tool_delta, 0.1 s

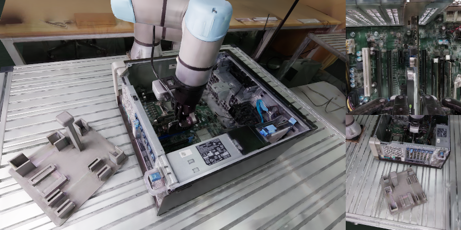R 79 405 328, 0 100 1, -42 -1 91, 16. Camera 495, 11 74 66, 99 -15 0

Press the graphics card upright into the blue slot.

R500500504500500500484
